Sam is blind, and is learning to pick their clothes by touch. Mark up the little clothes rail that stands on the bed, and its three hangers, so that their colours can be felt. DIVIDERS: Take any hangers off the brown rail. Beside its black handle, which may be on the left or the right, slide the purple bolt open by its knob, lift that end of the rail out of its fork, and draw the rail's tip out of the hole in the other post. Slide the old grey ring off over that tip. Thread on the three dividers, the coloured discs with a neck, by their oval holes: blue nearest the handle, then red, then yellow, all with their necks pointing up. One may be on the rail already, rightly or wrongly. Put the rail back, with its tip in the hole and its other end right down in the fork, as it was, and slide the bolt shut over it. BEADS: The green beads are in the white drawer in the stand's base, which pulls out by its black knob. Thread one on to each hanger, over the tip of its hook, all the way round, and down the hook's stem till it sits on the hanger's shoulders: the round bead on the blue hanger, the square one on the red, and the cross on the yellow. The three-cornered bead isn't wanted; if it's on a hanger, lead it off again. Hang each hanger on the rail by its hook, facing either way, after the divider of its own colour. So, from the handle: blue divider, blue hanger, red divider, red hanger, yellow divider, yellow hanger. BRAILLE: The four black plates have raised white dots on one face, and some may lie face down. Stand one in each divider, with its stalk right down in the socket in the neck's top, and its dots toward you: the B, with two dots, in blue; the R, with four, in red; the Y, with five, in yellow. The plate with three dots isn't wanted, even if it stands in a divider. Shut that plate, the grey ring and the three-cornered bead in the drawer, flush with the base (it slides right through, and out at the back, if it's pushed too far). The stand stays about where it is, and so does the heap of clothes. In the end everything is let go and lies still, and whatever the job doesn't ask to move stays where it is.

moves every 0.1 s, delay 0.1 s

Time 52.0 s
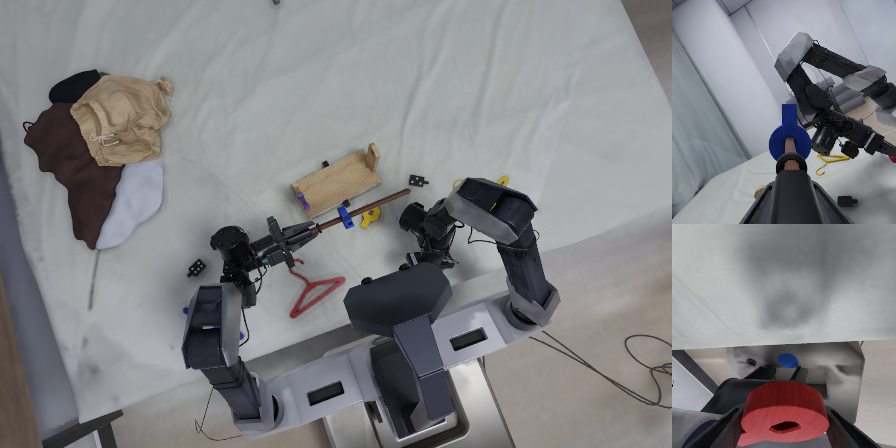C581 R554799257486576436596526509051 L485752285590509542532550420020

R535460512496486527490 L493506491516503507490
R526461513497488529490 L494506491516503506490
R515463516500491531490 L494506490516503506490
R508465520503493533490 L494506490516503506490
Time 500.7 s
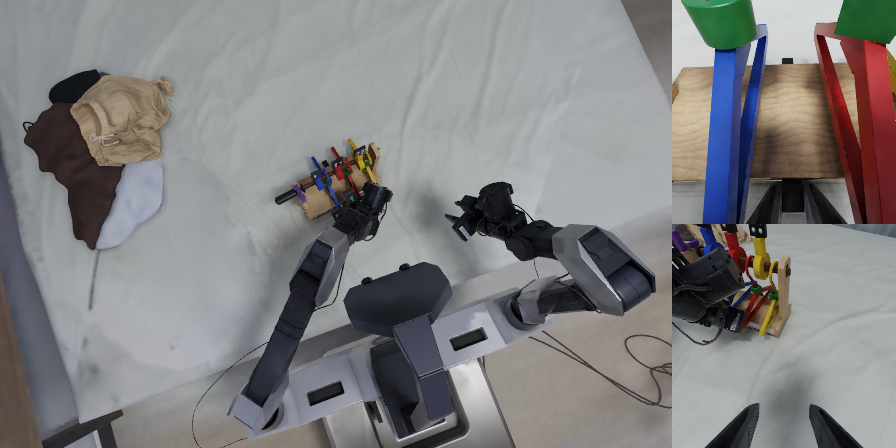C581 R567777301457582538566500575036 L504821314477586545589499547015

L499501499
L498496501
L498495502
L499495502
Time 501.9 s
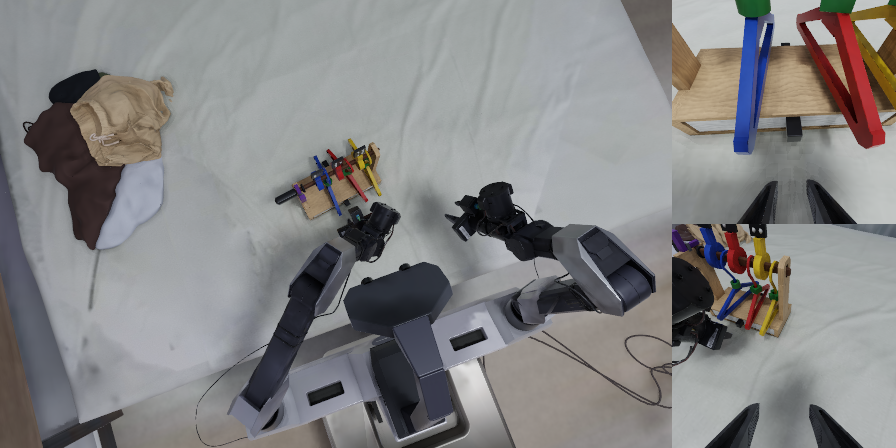C581 R567777301457582538566500575036 L509819300480585548591497542021

L491491465505510499500
L486481465506510499500
L485473466508511499500
L482459469510513499500
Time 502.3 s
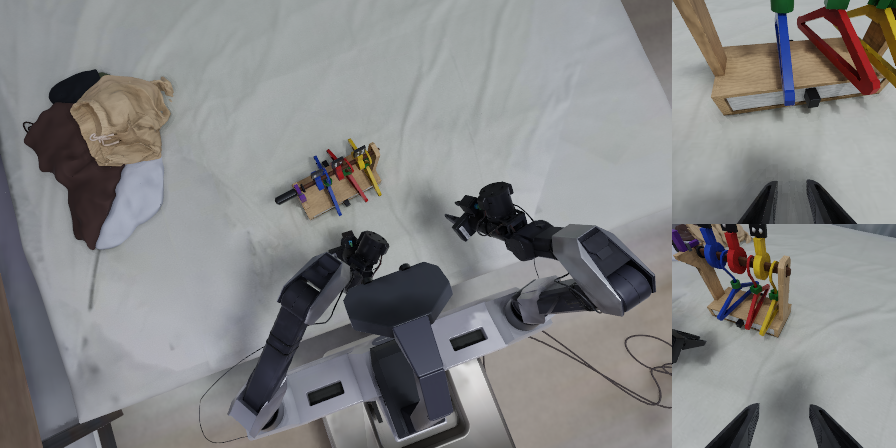C581 R567777301457582538566500575036 L504816286487582557596495528021

L480450470511515500500
L479439476513515500500
L480433480514514500500
L483428489515513501500
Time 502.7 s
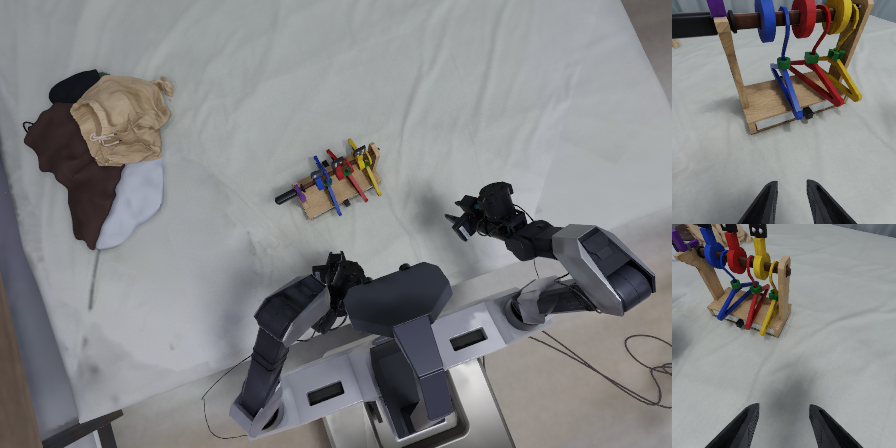C581 R567777301457582538566500575036 L496797275499572569600496506021

L486426496515512501500
L492435504513509500500
L495445508510506499500
L498469505505502499500
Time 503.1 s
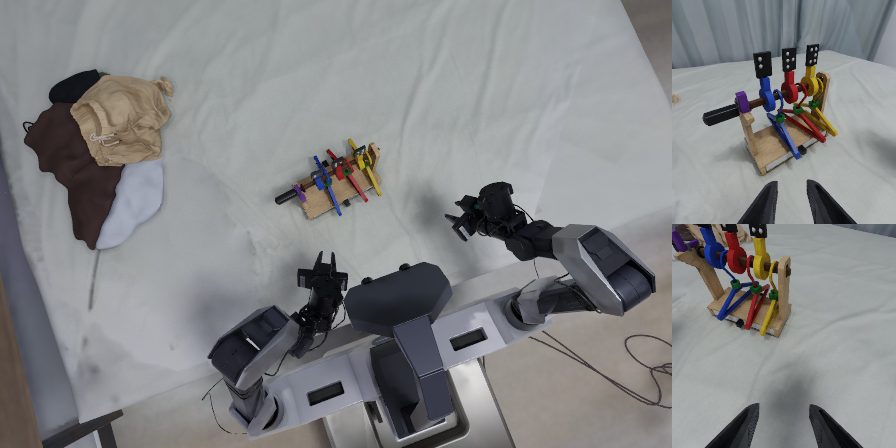C581 R567777301457582538566500575036 L491773274509560579599500489021

L500485503503500498500
L501498500
hold
hold
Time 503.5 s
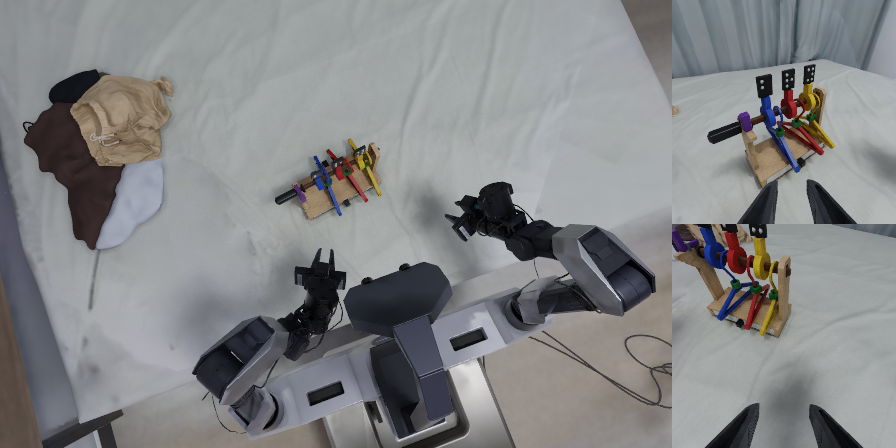C581 R567777301457582538566500575036 L491767275510557581599499488021

hold
hold
hold
hold
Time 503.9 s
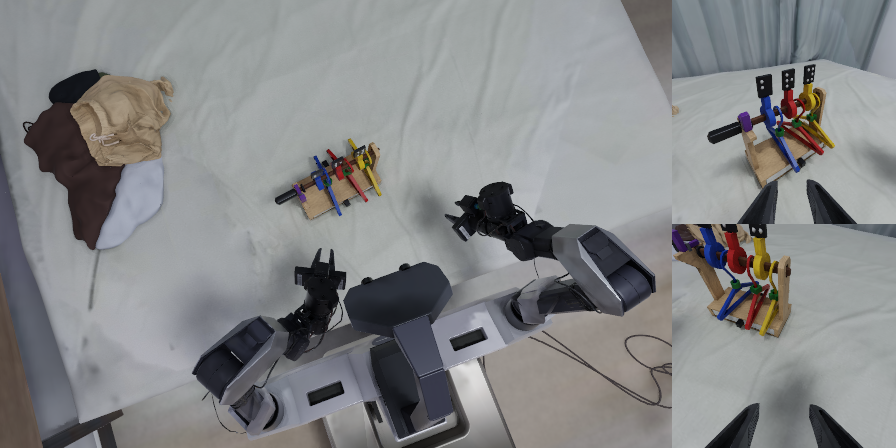C581 R567777301457582538566500575036 L491767275510557581599499488021

hold
hold
hold
hold
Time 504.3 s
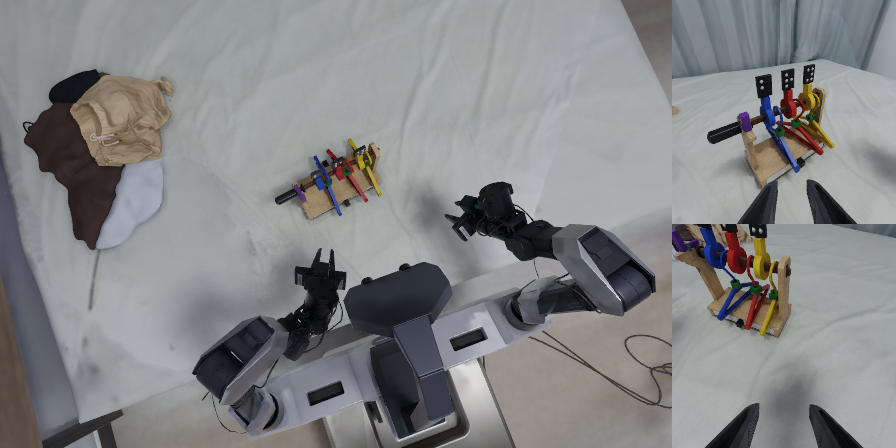C581 R567777301457582538566500575036 L491767275511557581599499488021

hold
hold
hold
hold
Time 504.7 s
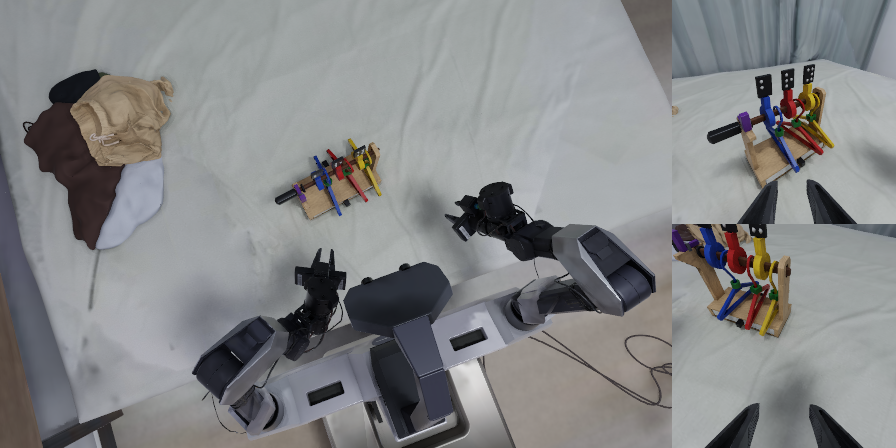C581 R567777301457582538566500575036 L491767275511557581599499488021

done
